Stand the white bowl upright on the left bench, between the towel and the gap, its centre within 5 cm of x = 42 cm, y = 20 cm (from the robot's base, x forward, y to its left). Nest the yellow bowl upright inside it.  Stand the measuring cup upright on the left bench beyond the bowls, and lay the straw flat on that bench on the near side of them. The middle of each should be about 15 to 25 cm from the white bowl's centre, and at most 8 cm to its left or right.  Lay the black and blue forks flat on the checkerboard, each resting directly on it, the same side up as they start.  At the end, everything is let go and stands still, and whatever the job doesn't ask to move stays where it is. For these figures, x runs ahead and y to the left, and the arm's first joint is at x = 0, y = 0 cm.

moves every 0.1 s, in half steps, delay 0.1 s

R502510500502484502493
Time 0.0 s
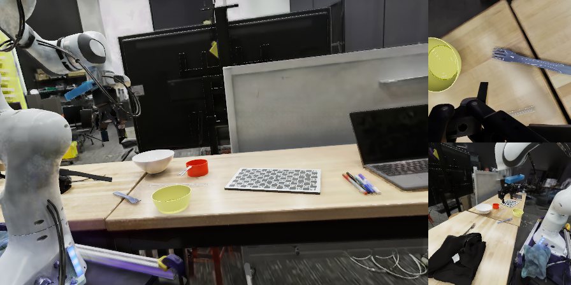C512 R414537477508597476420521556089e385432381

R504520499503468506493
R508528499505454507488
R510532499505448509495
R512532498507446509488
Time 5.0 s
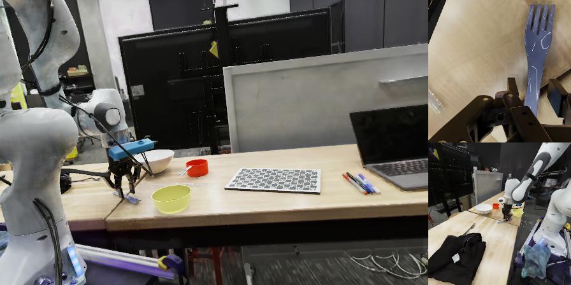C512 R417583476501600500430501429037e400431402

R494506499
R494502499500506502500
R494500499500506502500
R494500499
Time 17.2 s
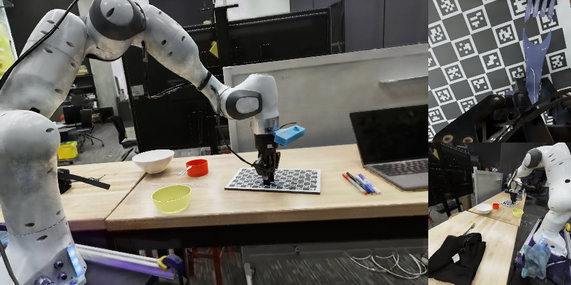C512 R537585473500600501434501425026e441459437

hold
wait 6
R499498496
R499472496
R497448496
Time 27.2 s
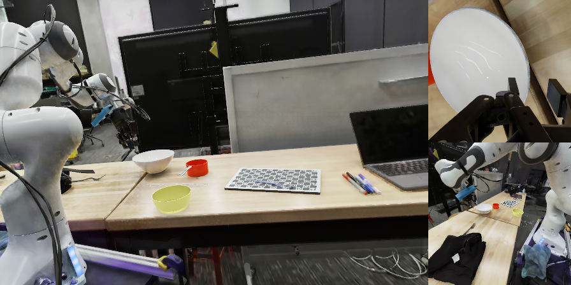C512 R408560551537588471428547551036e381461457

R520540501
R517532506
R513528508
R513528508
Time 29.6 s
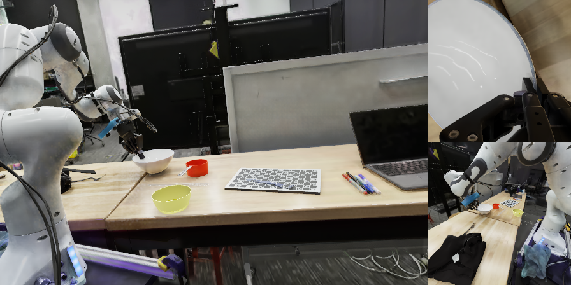C512 R413572549538588473428547551007e383462458

R500498498498502500493
hold
hold
hold
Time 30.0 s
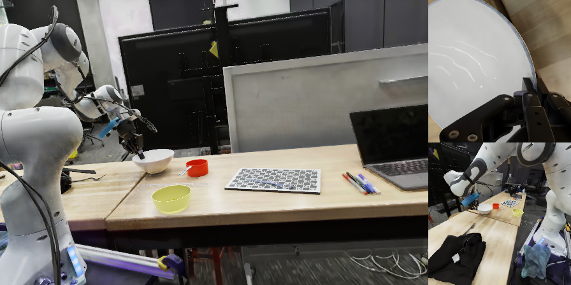C512 R413572550538588473428547552007e383463458

hold
R499498496
R499498496
R497498496
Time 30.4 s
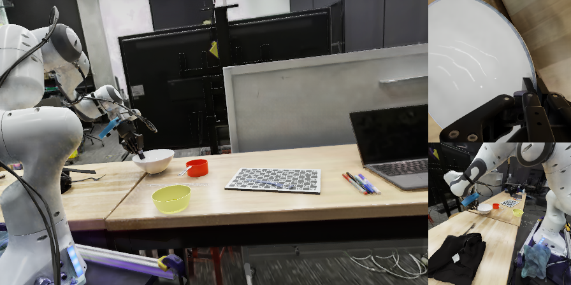C512 R413572549538588472429547552007e383463459

R498498498
R498498498
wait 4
R498472500
R498446498
R478434485
R459430470
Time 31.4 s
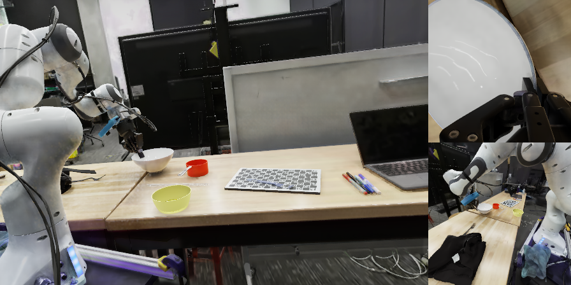C512 R413569550538588471429547552007e383462457

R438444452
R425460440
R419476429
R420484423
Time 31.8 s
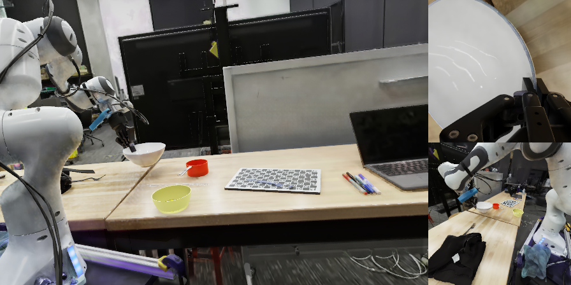C512 R404562546536589471428546552004e381458454

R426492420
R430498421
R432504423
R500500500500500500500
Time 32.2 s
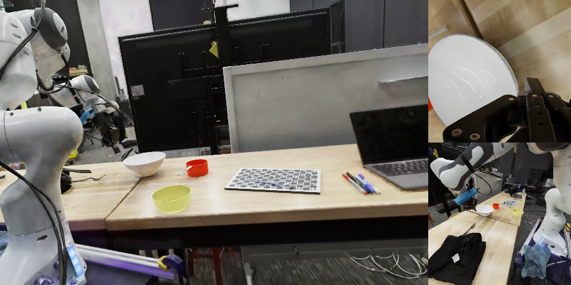C512 R391560538536589471428546552000e379453448

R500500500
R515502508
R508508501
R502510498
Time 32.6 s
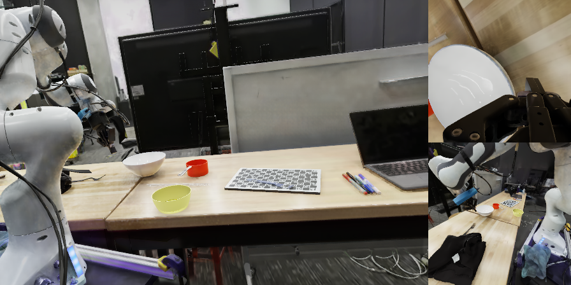C512 R389559537535589471429546553000e379452447

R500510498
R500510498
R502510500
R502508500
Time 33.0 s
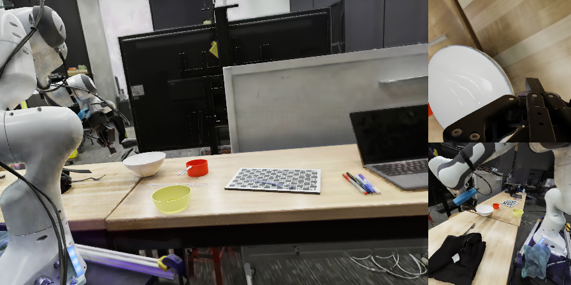C512 R389560537535589470429546553000e379452447

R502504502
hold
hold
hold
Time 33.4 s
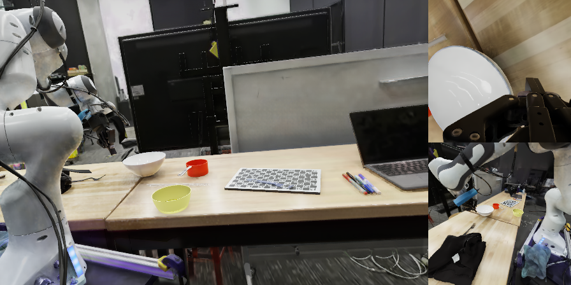C512 R389560537536588470428547552000e378452447

R512494514502498500519
R524490527502498498519
R532488540502498498538
R537486545502498498529
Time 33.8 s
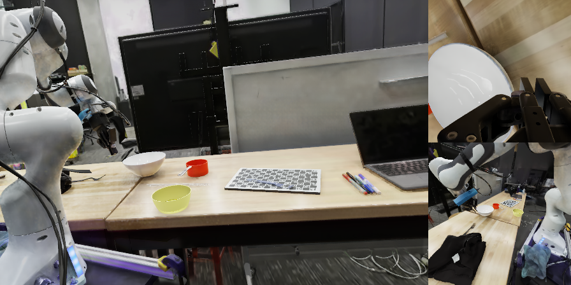C512 R390560538536588470428547552015e379452448

R535490543502498498520
R525494533499498496512
R520494527
R516494524
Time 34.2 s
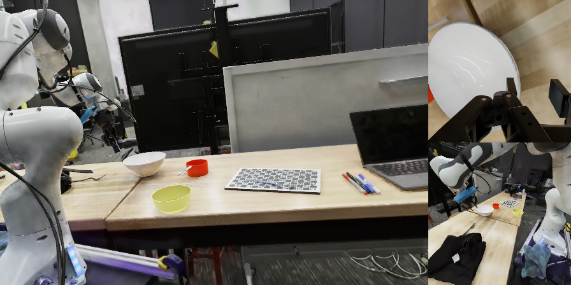C512 R394558543536589472427546551040e380454450

R517492522
R519490519
R521490519
R521490519
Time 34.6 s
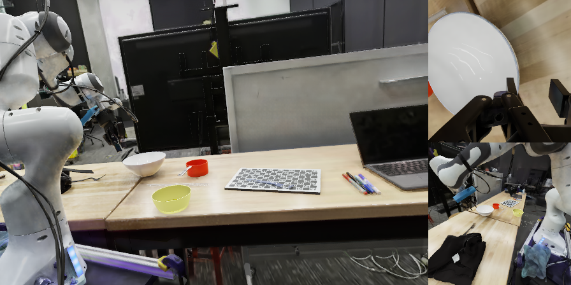C512 R395558545537589473427545551040e380455451

R516492516
R512492510
R509494507
R507494503
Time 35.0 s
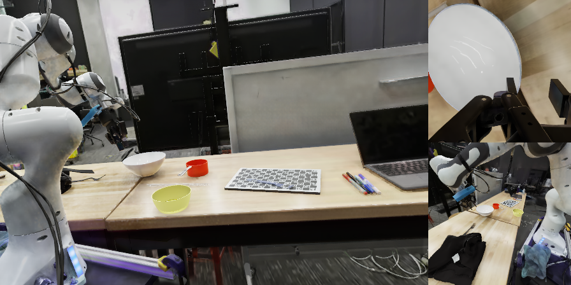C512 R397557547537589473427546551040e380456452

R507494503
R506494501
R507496503
R505498503
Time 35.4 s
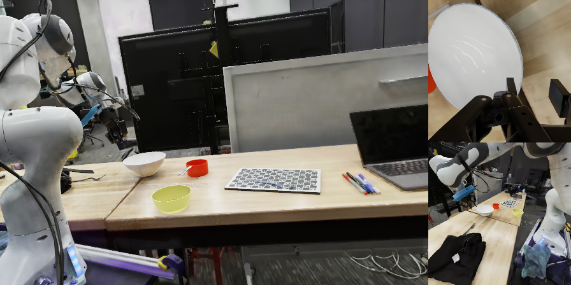C512 R397557547537589472428547551040e380457453

hold
hold
hold
hold
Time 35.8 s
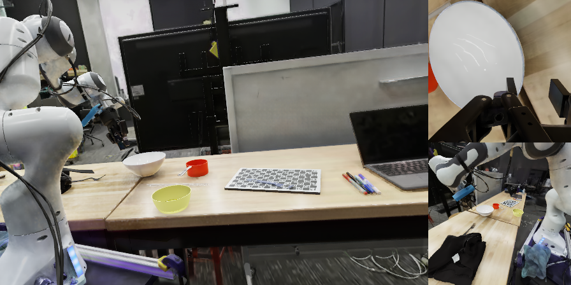C512 R398557548538588471428547551040e380458454

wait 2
R509518491502498500500
R520536483504500499500
R527552478
R527558480
R523554480
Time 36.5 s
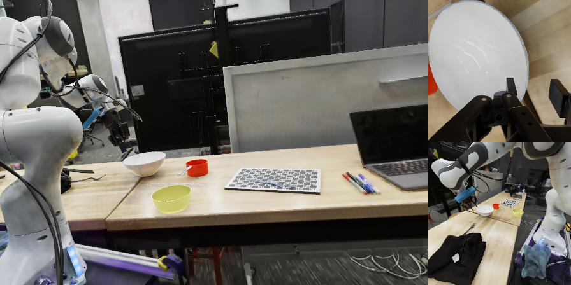C512 R400561546538587471429548550040e380458454

R514538488506500501500
R511532490506500501500
R507528493506500501500
R507528495508500501500
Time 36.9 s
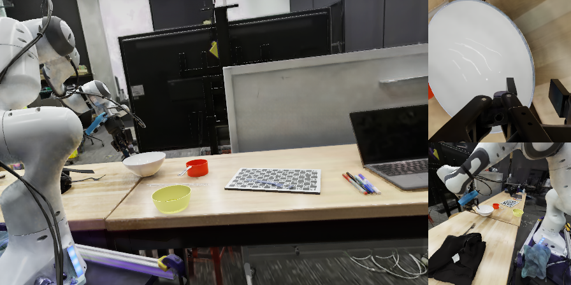C512 R403566544539587470428549550040e381458454

R509528495508500501500
R509528495506502501500
R509528493506502501500
R507528495506502501500
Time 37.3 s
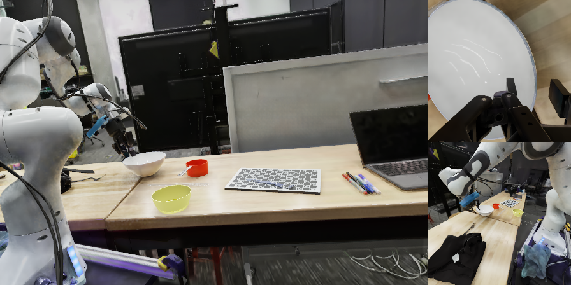C512 R404568543539587471428549550040e381458454

R506522497508502501500
R504518497508502501500
R502512500508502501500
R500510500508502501500
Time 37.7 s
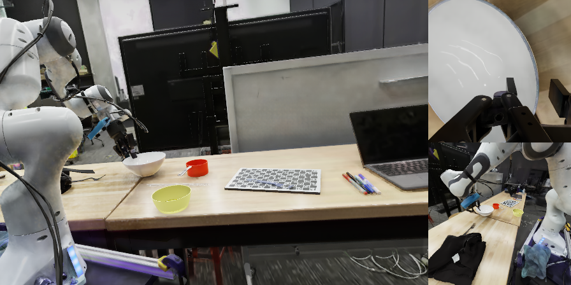C512 R405570543539587471428549549040e381458454

R500508500506502501500
R500508498506502501500
R499506496506502501500
R499504496
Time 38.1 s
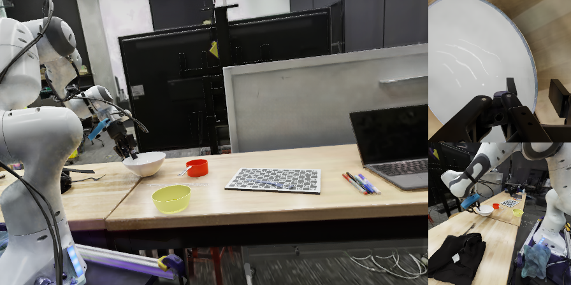C512 R405572543539588472428548551040e381458454

R497498494502500502460
R497494494500500502460
R495492497500500502462
R496494499500500502471
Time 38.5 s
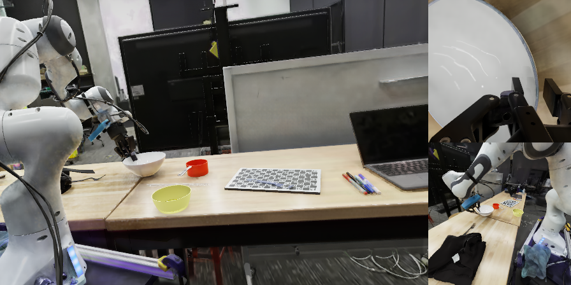C512 R405572543539588473429547552024e381457454

R498498498500500500481
R500502498500500500490
R500504498498500500494
R500504500500500500494
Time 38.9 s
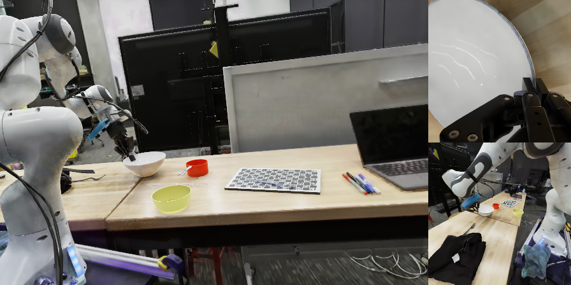C512 R405571542538588474428547552007e382456453

R500504500500500500494
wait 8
R500478500
R500452500
R482436488
R464424477
R444426460
R429434446
R424446438495500497494
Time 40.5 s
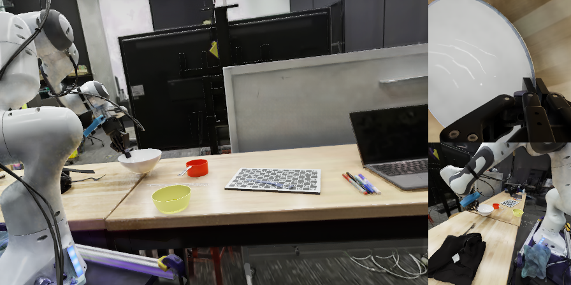C512 R400566541537590475427545552007e382454450

R424456434495500495494
R426462436495500495494
R430466437495502495494
R432470439495502495494
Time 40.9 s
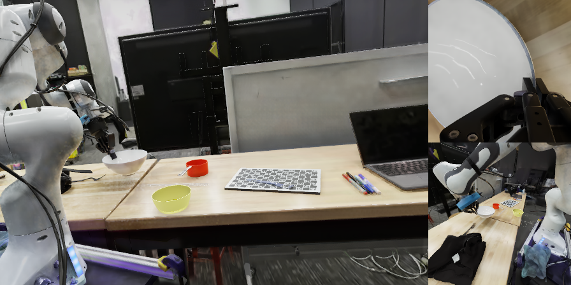C512 R385565533537589474427545552007e379449444

R432474439
R455474454
R459480457
R466486463
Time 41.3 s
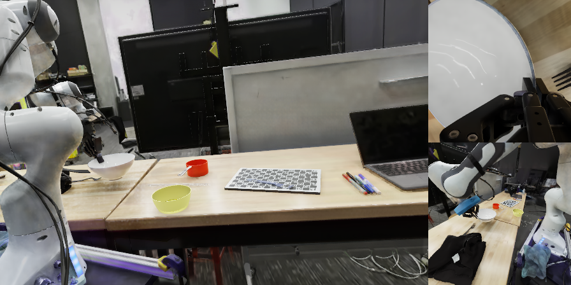C512 R377565527537589474428546552007e377448442

R469490466
R476486473
R483492482
R488496490
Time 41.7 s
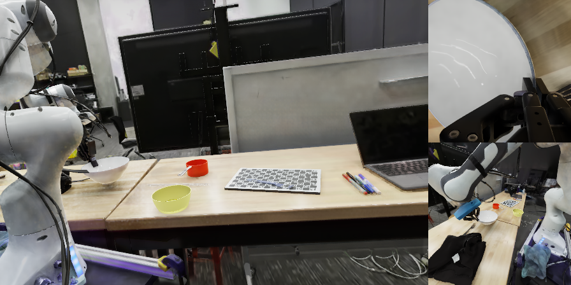C512 R373568523538588473429547552007e376448441

R491498495
R492500499
R492502501
R490504503
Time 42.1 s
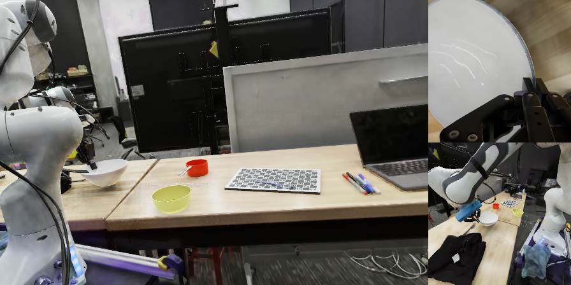C512 R372570521538588473429547552007e376448441

R490506503
R491504505
R493498505
R493498505
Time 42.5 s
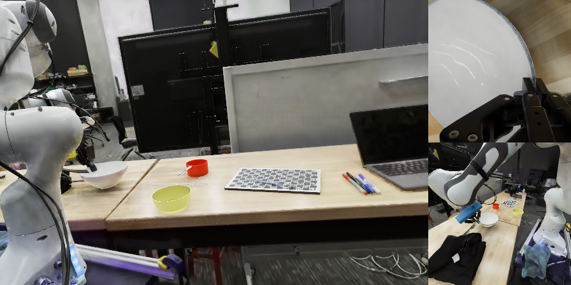C512 R372571521538588473429547552007e376448441

R493498505
R493498505
R493498505
R493498505
R493498505
R495498507
R497498507
R499498506
